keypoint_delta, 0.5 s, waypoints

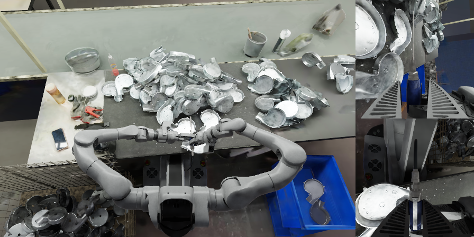R 124 1250 482, -42 90 9, -91 -42 -4, 28. L 116 1249 523, 91 40 10, 41 -91 -1, 59. Camera 1402, 2 88 47, 100 -2 0

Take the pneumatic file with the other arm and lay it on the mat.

R499499500477490499527514501 L499501502476557499524448498
